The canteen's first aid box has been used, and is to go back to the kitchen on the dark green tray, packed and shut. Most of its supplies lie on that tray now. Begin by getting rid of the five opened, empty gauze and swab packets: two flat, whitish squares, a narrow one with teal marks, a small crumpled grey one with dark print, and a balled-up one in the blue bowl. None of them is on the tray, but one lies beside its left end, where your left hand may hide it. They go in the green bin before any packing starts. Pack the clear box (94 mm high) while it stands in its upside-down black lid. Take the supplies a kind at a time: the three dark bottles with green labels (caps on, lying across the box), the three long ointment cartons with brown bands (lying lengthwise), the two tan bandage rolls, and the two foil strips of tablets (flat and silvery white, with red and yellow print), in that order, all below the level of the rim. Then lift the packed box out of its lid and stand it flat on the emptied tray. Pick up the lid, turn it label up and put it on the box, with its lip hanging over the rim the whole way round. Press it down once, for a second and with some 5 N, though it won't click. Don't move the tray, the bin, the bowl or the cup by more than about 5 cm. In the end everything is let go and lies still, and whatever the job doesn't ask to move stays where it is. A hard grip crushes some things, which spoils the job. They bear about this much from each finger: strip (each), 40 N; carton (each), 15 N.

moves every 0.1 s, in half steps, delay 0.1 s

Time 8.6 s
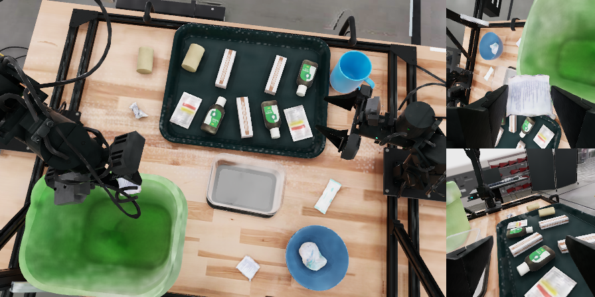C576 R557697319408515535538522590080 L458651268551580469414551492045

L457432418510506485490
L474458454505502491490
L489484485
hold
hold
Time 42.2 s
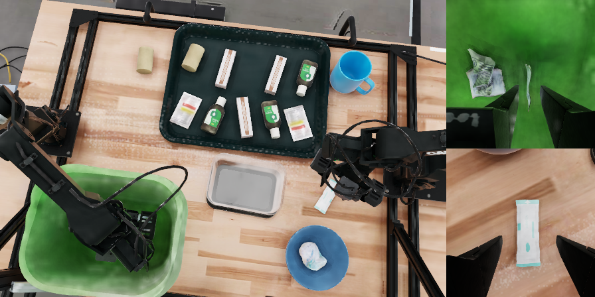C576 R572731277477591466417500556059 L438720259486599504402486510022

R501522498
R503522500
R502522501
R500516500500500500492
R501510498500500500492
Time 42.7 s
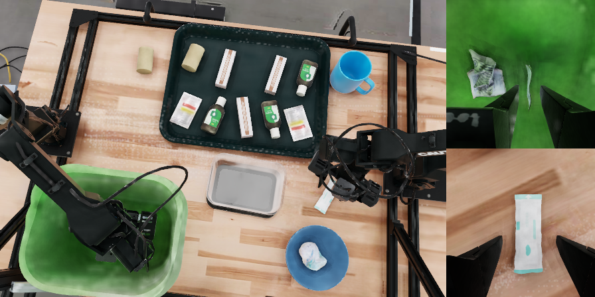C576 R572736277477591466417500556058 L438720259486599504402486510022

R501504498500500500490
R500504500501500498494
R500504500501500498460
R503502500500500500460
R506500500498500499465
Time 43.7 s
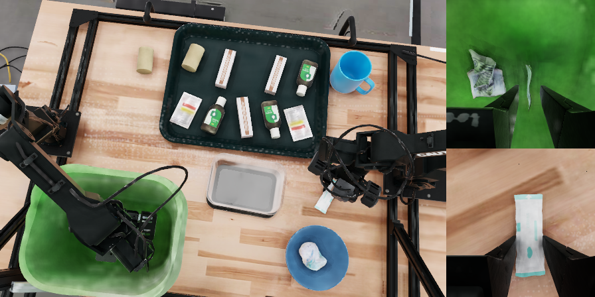C576 R571737276477591466417500556028 L438719258486599503402486510022

R486442498502506504490 L499412504
R480434499502510507490 L500394506
R464430498501518511490 L503398505496500486500
R456434496502522513490 L503416508495502475500
R451434495504522514490 L509426508495502464500
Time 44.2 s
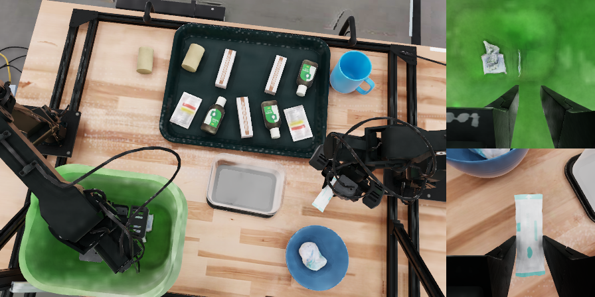C576 R566722276469590469423495563028 L438698260491600503401490511022

R453436496504522514490 L508428512493502462500
R453434496503522515490 L508430512493502462500
R453434496503522515490 L509428513494502461500
R453434496504522514490 L509426511494502461500
R453434496504522514490 L508428512493502462500
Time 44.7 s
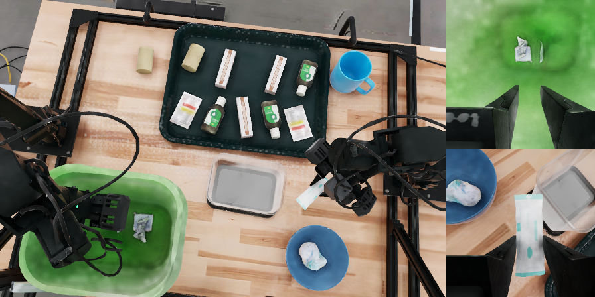C576 R554706275453586480437484576028 L440680262524597497404524513022

R453434496501522514490 L509428513493502462500
R451434495501522514490 L509428513494502461500
R451434495504522514490 L508426512494502461500
R456436496504522514490 L508426512493502462500
R456434496503522515490 L508426512491502461523
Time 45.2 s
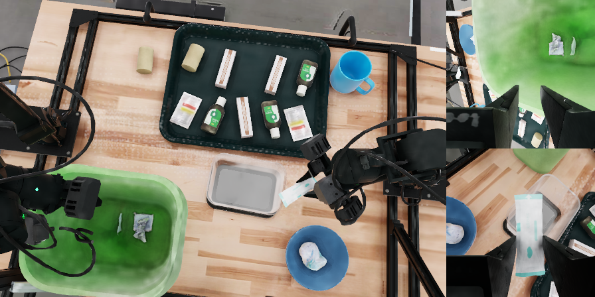C576 R541689273440580492455475586028 L442663265554584491417555513022

R454434495501522514490 L509426513491500461523
R471460496501514508490 L506456508497500476513
R492488501 L502484504499500492500
hold
hold
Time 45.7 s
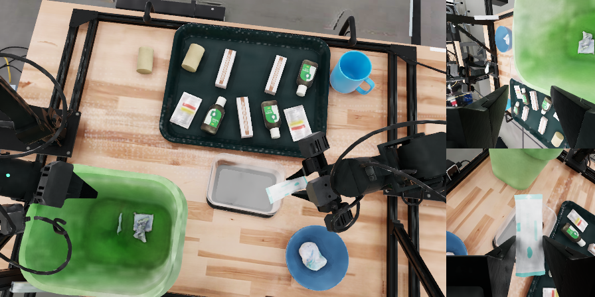C576 R534679273434575500469472591028 L444652267570570487431571512045

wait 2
R493496499
R473486495499504504490
R441468492496510510490
R414454489493514515490
R390448487489518519490
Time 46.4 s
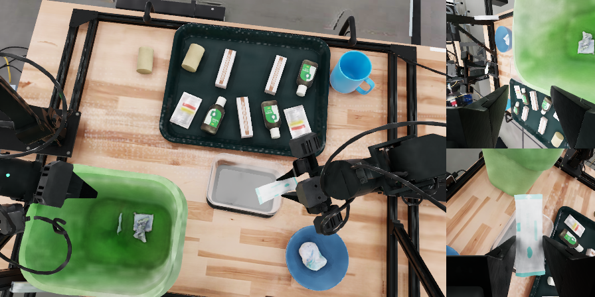C576 R526676272431572502473472592028 L444652267570570487431571511045

R371446484488520524490
R358448483486524525490
R353452484484524528490
R354460482481524528490
R360472485481522528490
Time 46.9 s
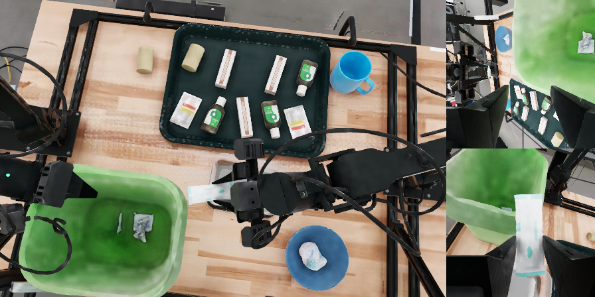C576 R492664268418557508496480598028 L444652267570570487431571511045

R368480484481520528490
R383490486481518526490
R402496492483518522490
R423504494486514517490
R443504496490510515490
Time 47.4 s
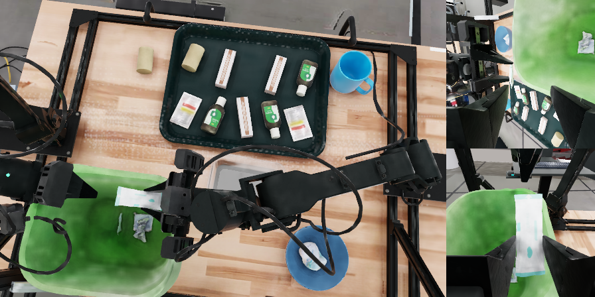C576 R463662265410541515515497599028 L444652267570570487431571511045

R467502498492506509490
R487498500
hold
hold
hold
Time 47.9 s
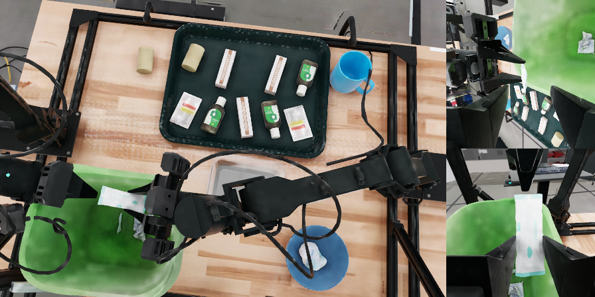C576 R457662264408536517519502598028 L444652267570570487431571512045

hold
L512510495
L543532493
L569548494
L561542497
L528520501
L506506500
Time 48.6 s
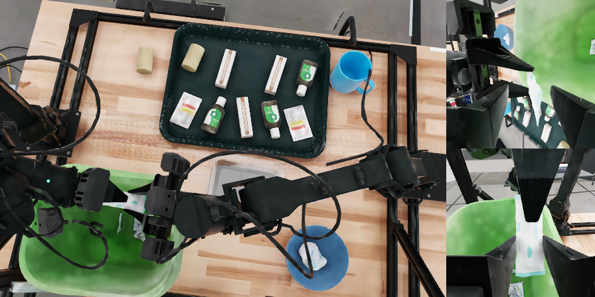C576 R457663264408536517519502598028 L454660266570570487431571512045

hold
hold
hold
L500500500500500500460
L500502500500500500460
L500500500500500500468
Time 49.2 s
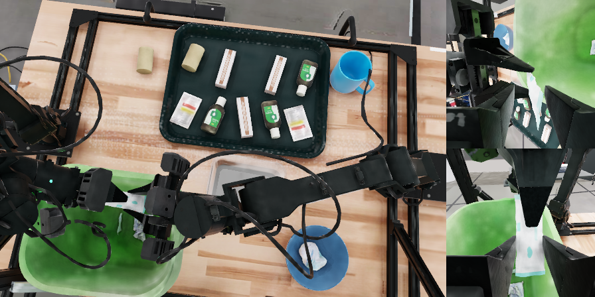C576 R457663264408536517519502598028 L455660266570570487431571512022

L499500502500500500489
L500498500500500500495
L500498500500500500495
L500498500500500500495
hold
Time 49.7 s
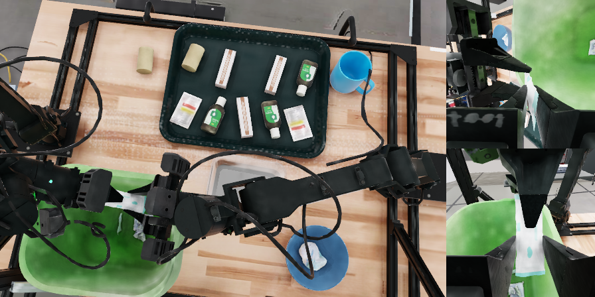C576 R457662264408536517519502598028 L454660266569571487430570512005

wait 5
R500502500502500501539
R500500500502500501539
R500502500501500498534
R500494500500500500514
hold
hold
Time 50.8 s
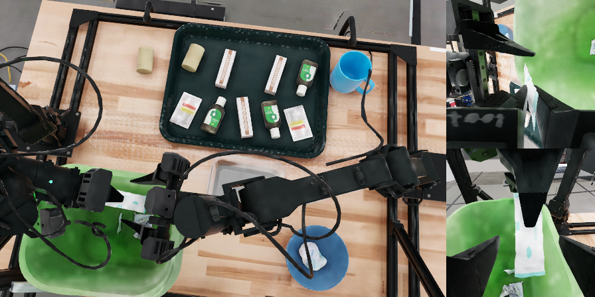C576 R457663264409536517519501598065 L455660266570570487431571512005

hold
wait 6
R511498491507494495500
R538496472520480483500
R573490449536464470500
R602488437548450462500
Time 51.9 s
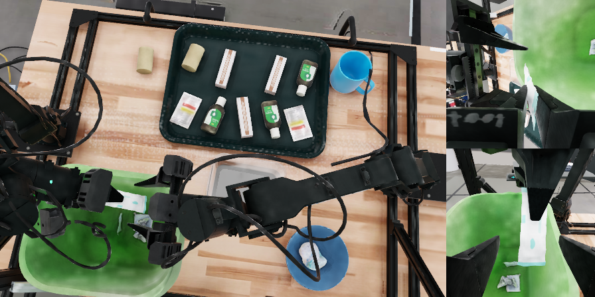C576 R462662261410542513510491599065 L455660266570571487430571512005

R612488441550444464500
R604492453543450468500
R572494472528466480500
R532498488512486492500
R507498501
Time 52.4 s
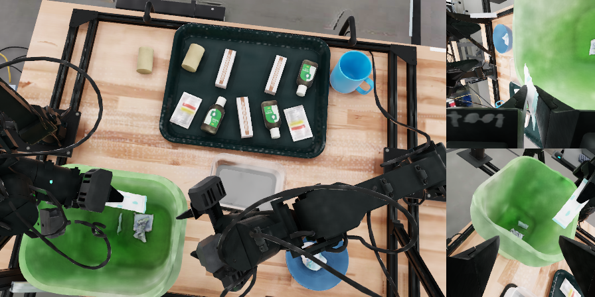C576 R484660249421562497467462587065 L455660266570571487430571512005

hold
hold
hold
hold
R503506497501498498500
R511518491508490494500
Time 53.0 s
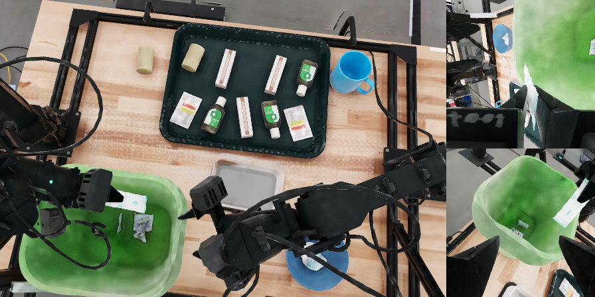C576 R485660249422562497467462586065 L455660266570571487430571512005

R525540480515480486500
R539562470523470480500
R554578465527460475500
R570592462530452471500
R585602463532444467500
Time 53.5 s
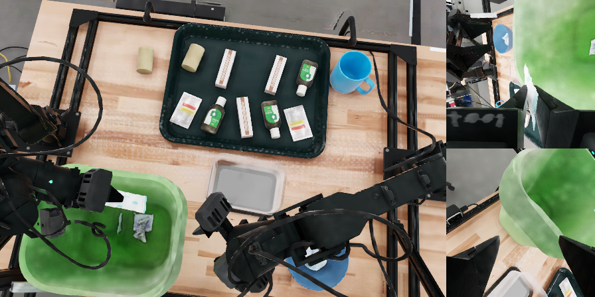C576 R494674243433574491442456569065 L455660266570571487430571512005

R597604465530438465500
R610604471530434465500
R619600479527434465500
R624596485523434464500
R625586489519434466500
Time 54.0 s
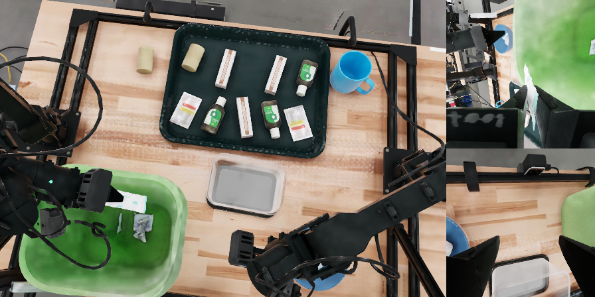C576 R521699236466593484407468516065 L455660266570571487430571512005

R623576498515438468500
R615564504511446472500
R601552508507452474500
R584540509506462478500
R562528508503472484500
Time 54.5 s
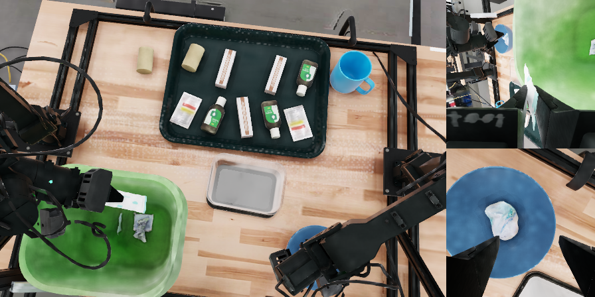C576 R549715237498599485406493468065 L455660266570571487430571512005

R537516506501484490500
R516506503498492496500
R504500501
hold
hold
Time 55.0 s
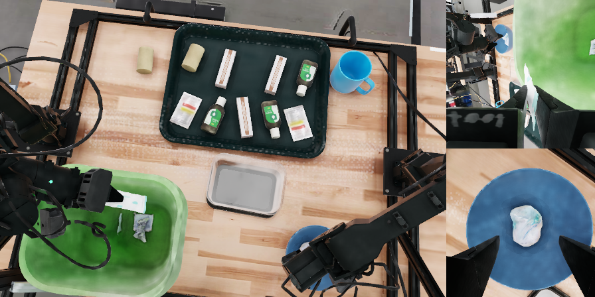C576 R556718238506599485409499458065 L455660266570571487430571512005

hold
L501526490502502507495
L500592466505504528495
L493674447511502554495
L472728450514498576495
L450730472514492581495
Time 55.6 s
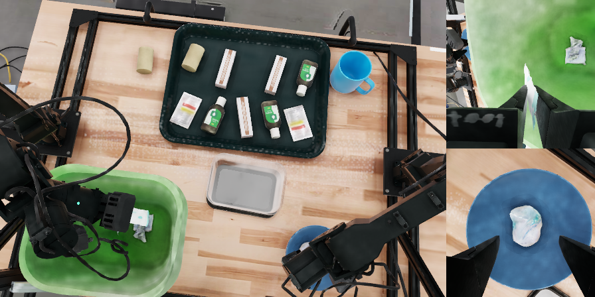C576 R556718238506599485409499458065 L453683259549586491415550516005

L440692496512488571495
L453622502509490548495
L479550503504494520495
L497508500
L497504500
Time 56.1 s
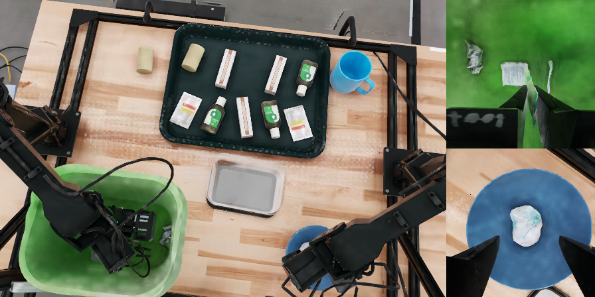C576 R556718238506599485409499458065 L444715258511599501401511511005

L497504500
L497504500
L499504502
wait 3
R500510500 L497504500500500500518
R498518499 L497504500500500500518
R497524500500502500500 L499504502502500501514
R499524502
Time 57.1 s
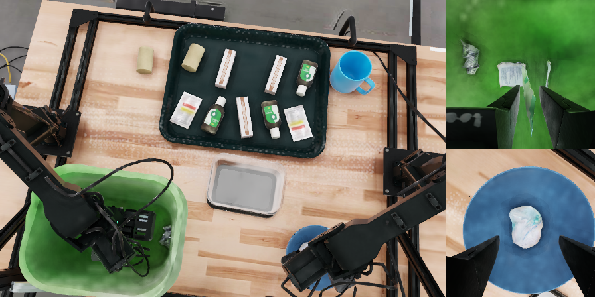C576 R556720238505599485409499458065 L443716258510599501401510511021

R499524502501502498500
R497522500
R500524500
R500524500
R499524502
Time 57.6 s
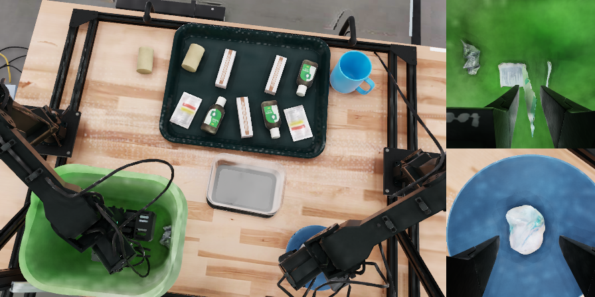C576 R555725238506599485409499458065 L443715258510599501401510511022

R499524502
R502526501
R500524500
R500524500
R500524500
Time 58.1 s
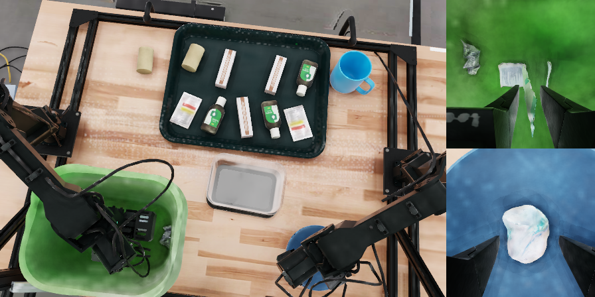C576 R555731238506599485409499459065 L443715258510599501401510511022

R500516500502502501460
R502506501502502501460
R500502500500500500460
R499502502500500500460
R500500500500500500460
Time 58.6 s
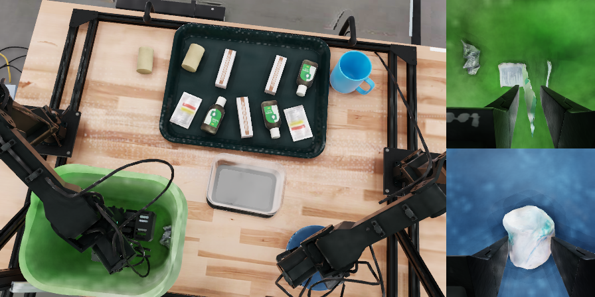C576 R555733238505599486409499459043 L443715258510600501401510511022

R500500500500500500460
R502472501 L500482500
R502444501 L500464500498500496500
R496408502499502502490 L502444501496502489500
R489390504497506503490 L502436504496502486500
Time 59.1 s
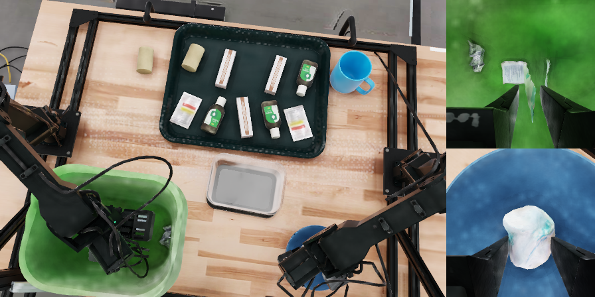C576 R555726238505599486409499459043 L443711258512599500401511511022

R468390507494516510490 L503430505496502480500
R454400510490524518490 L503432505497502476500
R440410511489530522490 L503434505497502476500
R439410513488532524490 L503432505495502475500
R439410513488534524490 L503428505495502475500
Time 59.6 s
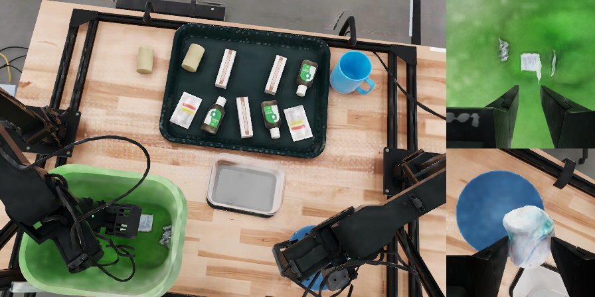C576 R545701240490597479404485476043 L444694259529596497405529513022

R437410515488534524490 L503428505495502475500
R436408513488532524490 L503430505497502476500
R436408513488532524490 L503428505495502475500
R439408513487532521490 L505428507495502475500
R440412514487532521490 L502428507495502475500
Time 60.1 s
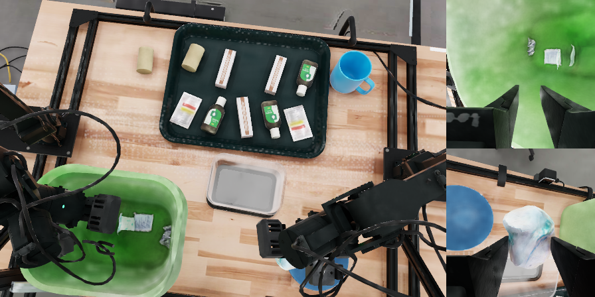C576 R529678243464590476407465506043 L445676260549587492414550513022

R439410516486532522490 L503428505495502475500
R436410516488534524490 L503428505495502475500
R439410516489534522490 L505428507495502475540
R440408514487532521490 L503428508497502476540
R465446510492518512490 L502456504497500485539
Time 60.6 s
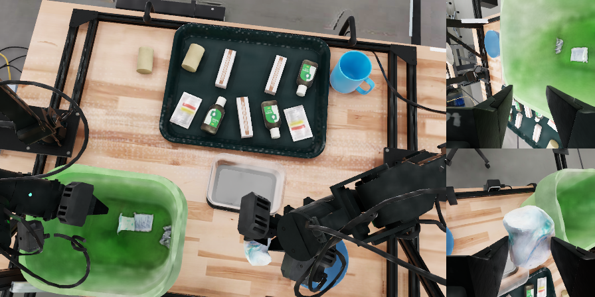C576 R513656246441578480421450536043 L446659261567574487428568512045

R488480505498506506490 L500486500500500494519
L500502500500500500508
hold
hold
hold
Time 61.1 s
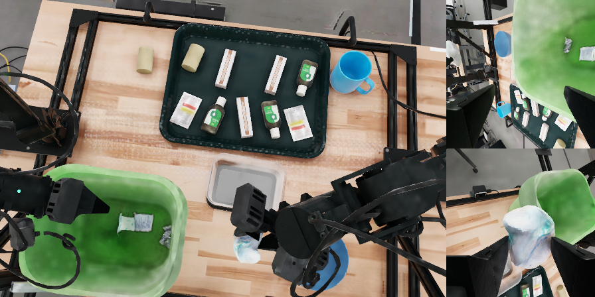C576 R510652247437576482425448541043 L446655262570570486431571513074

hold
R494502500499504502490
R477504502495512503490
R453506502489522506490
R432508505481532510490
R416510509474542515490
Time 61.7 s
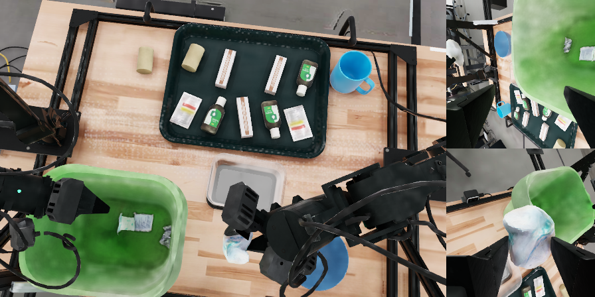C576 R504652247433573484432448551043 L446655262570570486431571513074

R404514513470548519490
R398516517466552521490
R397516522461554524490
R400516524457554526490
R407518525455552527490
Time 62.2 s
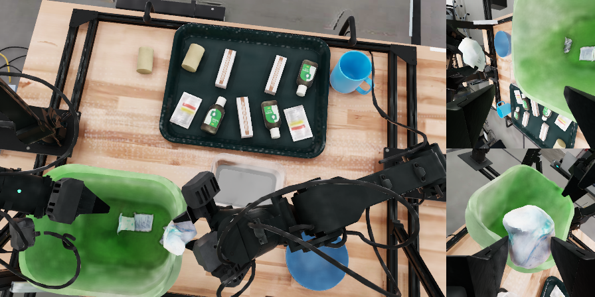C576 R479656251418557498470460587043 L446655262570570486431571513074

R416520527457546529490
R427518529457542529490
R438516529461536524490
R452512522468530522490
R466510518474522517490
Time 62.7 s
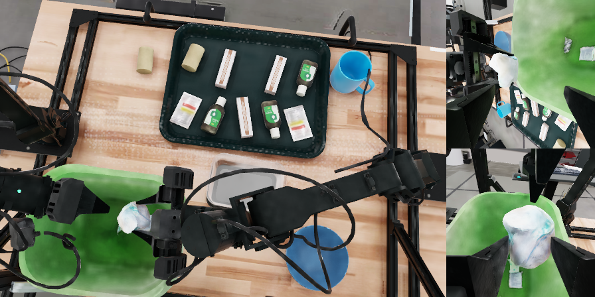C576 R460661258409539514512492599043 L446655262570570486431571513074

R480510511485512511490
R492506506495504503490
hold
hold
hold
